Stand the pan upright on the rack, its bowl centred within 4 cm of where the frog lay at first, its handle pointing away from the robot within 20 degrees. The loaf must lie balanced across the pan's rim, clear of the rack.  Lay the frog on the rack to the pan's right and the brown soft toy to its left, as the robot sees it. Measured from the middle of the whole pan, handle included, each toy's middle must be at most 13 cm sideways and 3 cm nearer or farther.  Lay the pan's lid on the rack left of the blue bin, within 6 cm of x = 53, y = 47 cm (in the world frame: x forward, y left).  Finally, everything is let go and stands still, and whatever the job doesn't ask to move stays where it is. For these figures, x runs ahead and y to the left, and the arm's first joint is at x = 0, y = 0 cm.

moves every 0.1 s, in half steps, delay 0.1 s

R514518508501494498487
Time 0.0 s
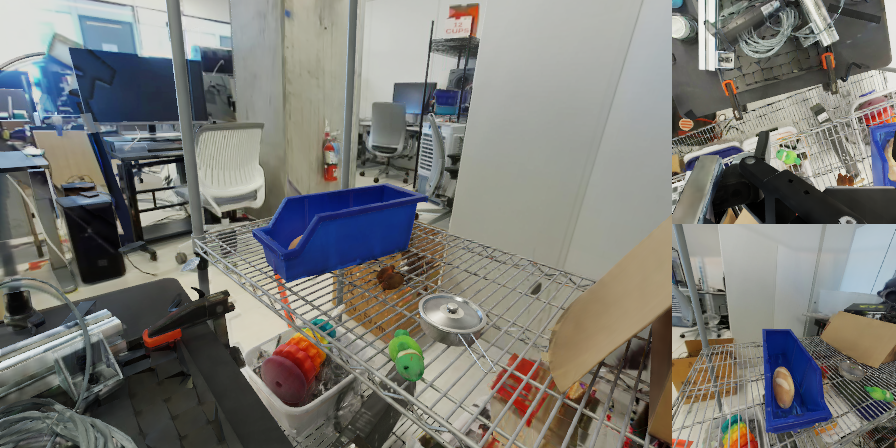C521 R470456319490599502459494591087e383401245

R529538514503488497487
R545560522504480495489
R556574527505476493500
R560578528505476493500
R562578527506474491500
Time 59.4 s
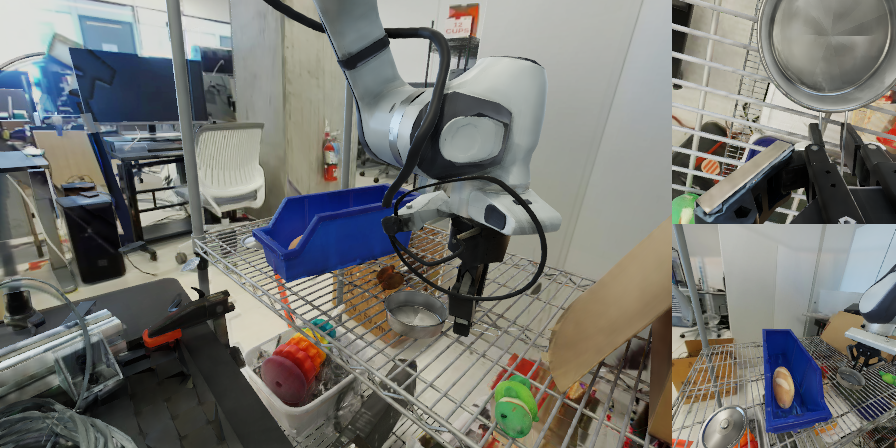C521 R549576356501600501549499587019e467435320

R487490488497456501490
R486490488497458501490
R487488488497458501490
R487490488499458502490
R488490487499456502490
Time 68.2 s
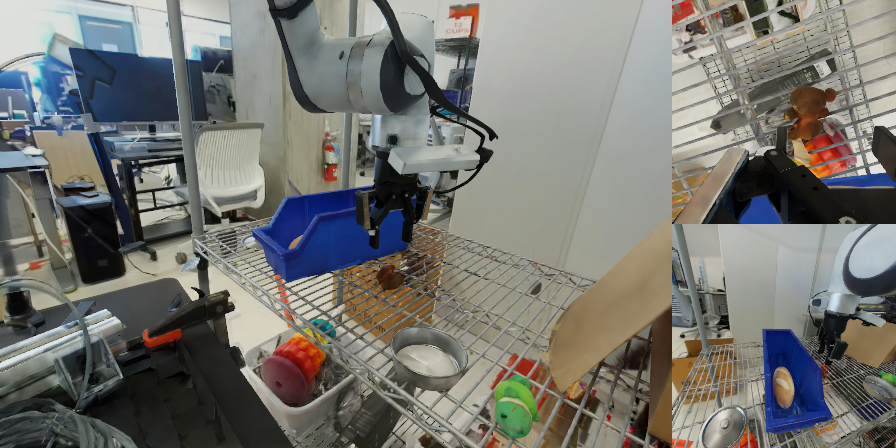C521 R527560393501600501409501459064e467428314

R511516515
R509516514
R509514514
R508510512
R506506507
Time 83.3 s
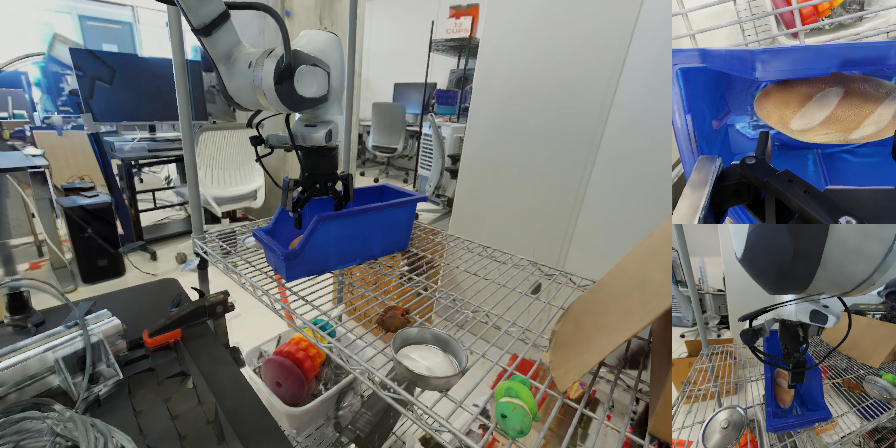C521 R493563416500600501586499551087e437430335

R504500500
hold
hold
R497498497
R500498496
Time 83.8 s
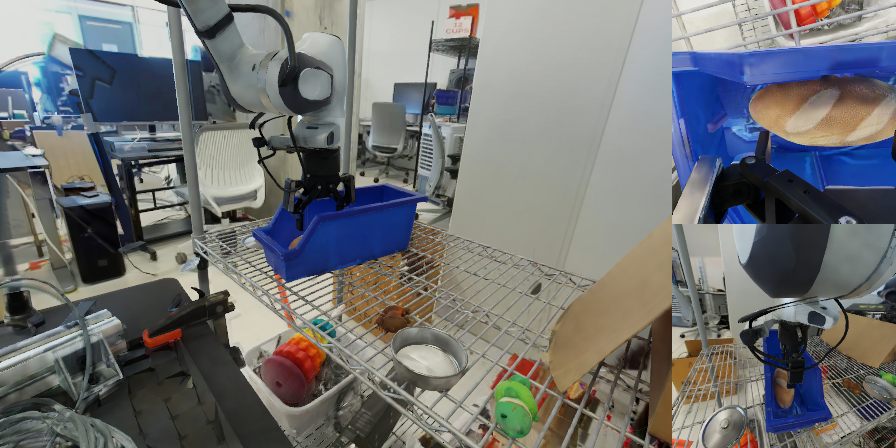C521 R494563416500600501586499551087e439431335

R500498496
R500498496
R500498496
R500498496
R500498496
R501508509500504500500
R502518522500508500500
R502530522500508500500
R502540522
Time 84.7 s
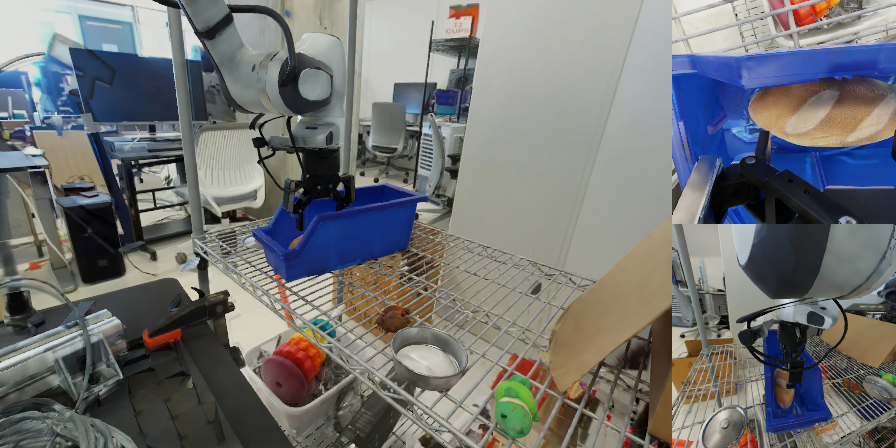C521 R494564417501600501587499549087e439432335

R501546518
R502548516
R502536516
R501522518
R500512515
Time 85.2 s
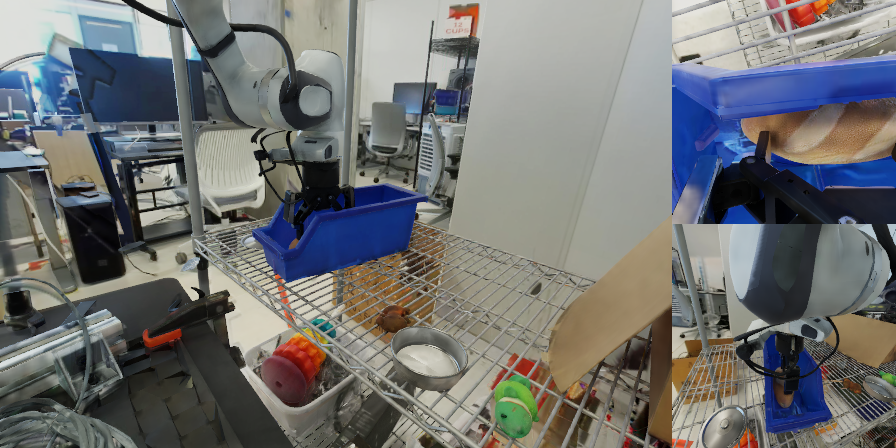C521 R495570417501600499588499548087e439436337

R498510514
R500510506501512503500
R502510501501524503500
R502510494501532503500
R505508487501536503500
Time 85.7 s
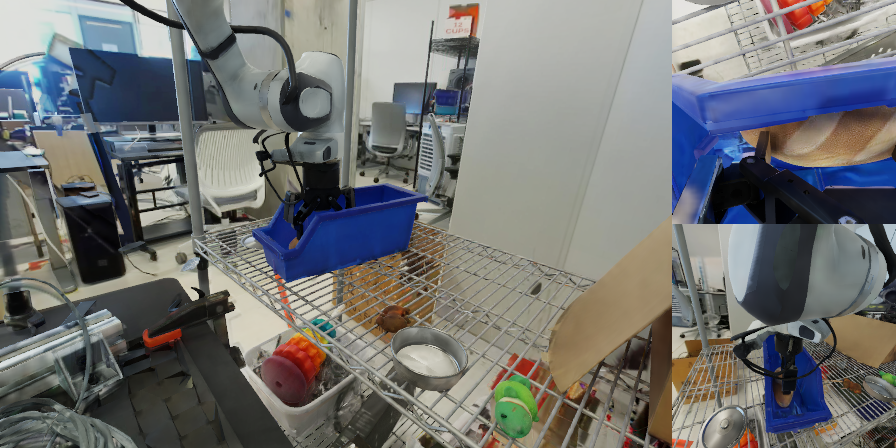C521 R495570418501600500591499542087e439436338

R507508483502538501500
R507508477500538500500
R506508474500538500500
R505506472500540500500
R502506475498528499500
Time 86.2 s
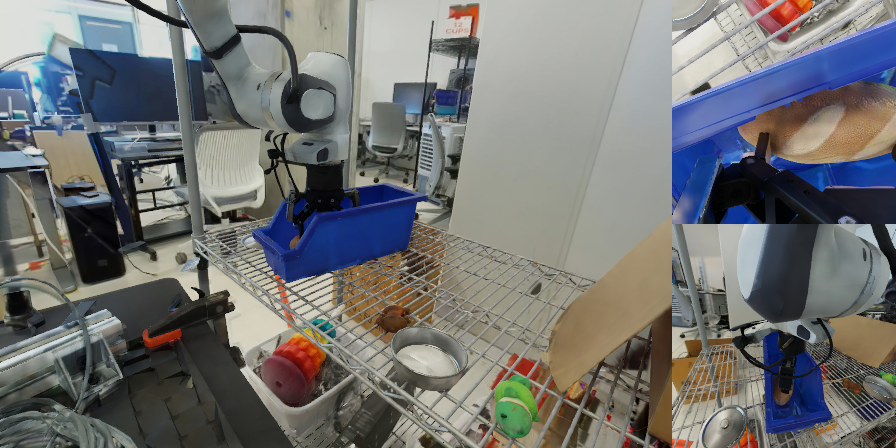C521 R496570416500600501598500520087e439436338

R500506478499518497500
R499504482499508497500
R498504484
R498474484
R498444484
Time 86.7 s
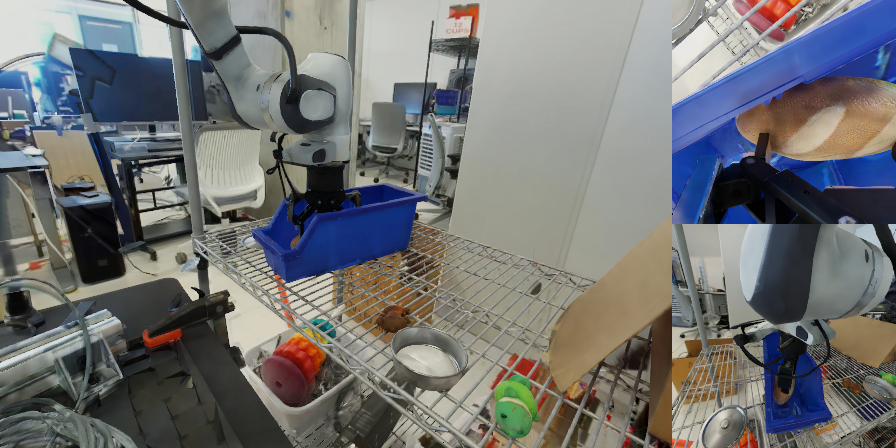C521 R497570415500600500599500512087e439436338

R494434487
R489432489
R486448488499486504500
R484466485496470505500
R485480483494456504500
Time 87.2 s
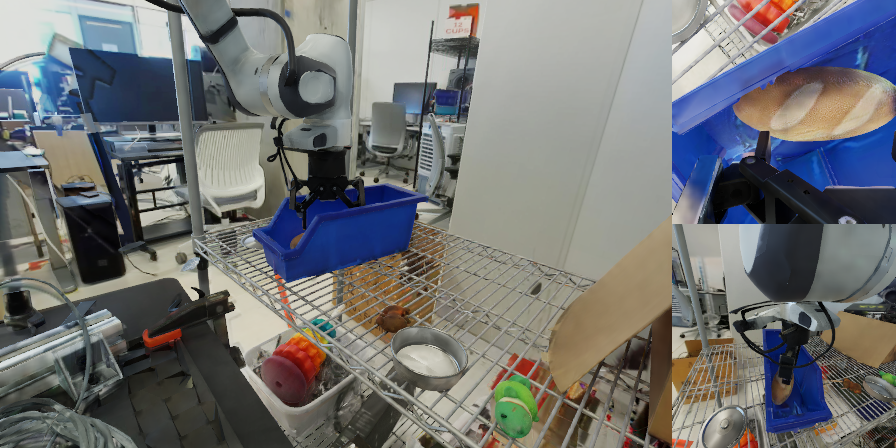C521 R498563416503600502599497513087e437432336

R484488485494448504500
R483492489496444505500
R485492490496442505500
R488492491498442506500
R491492494498442506500
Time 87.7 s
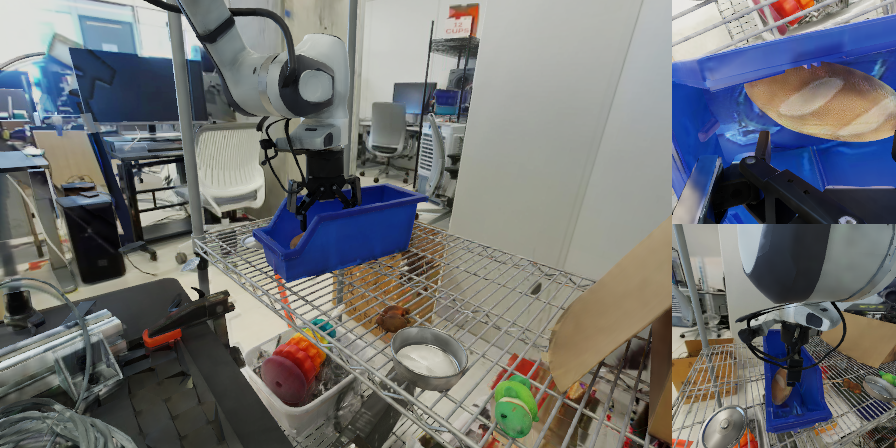C521 R497564415503600501591497541087e438432335

R493494497499442504500
R494494500499442504500
R495496502499442504500
R498498506501442503500
R500500506501442503500
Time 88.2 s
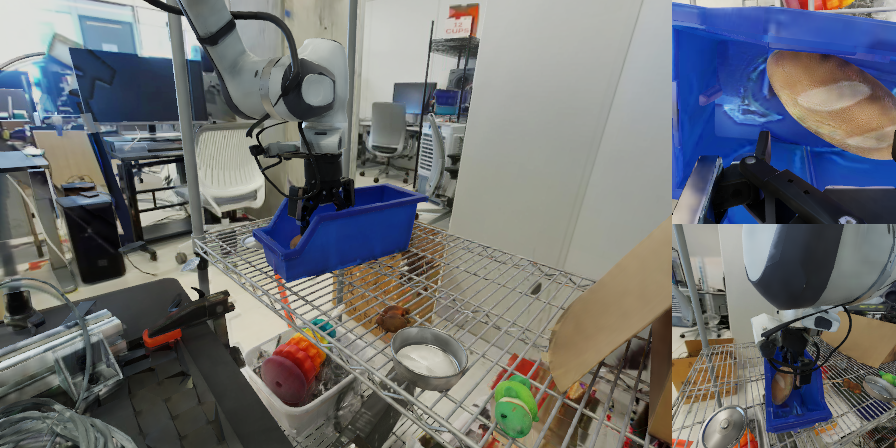C521 R496566415501600499573499569087e440432335

R501504509501440503500
R503502508501456503500
R503500508502472501500
R505496509502484501500
R505496509500490500500
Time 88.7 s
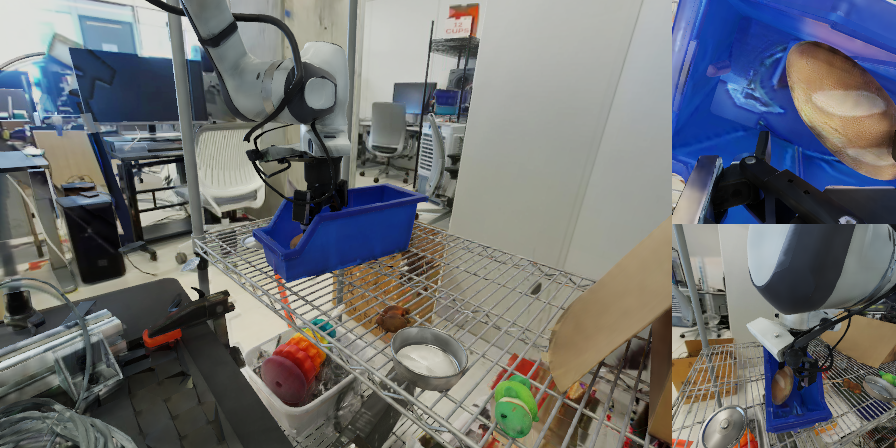C521 R495567415501600500554500584087e443432334

R503496508500492500500
R505496509500492500500
R503498508502494501500
R503500503
hold
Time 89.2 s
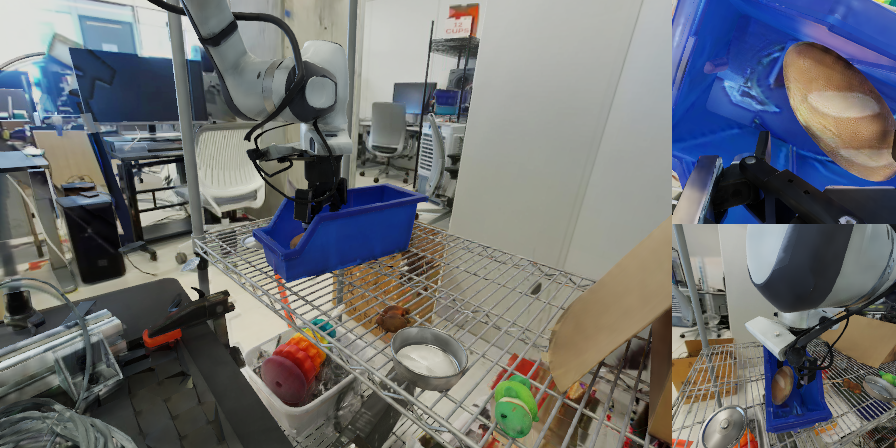C521 R496566416501600501550499586087e443432334

hold
hold
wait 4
R512498513498494499500
R521496523498486499500
R520496521498486499500
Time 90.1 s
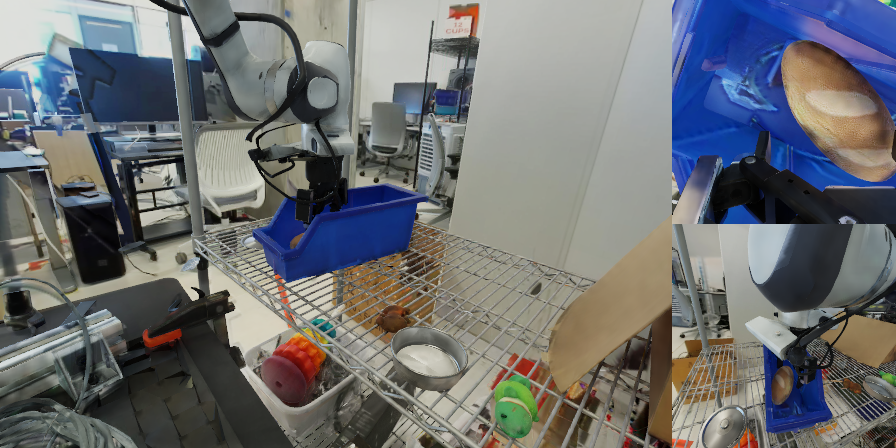C521 R496566416501600501548499587087e444433334

R513498510497492501500
R504500501497496503500
hold
R496512494496498505500
R496524494496498505500
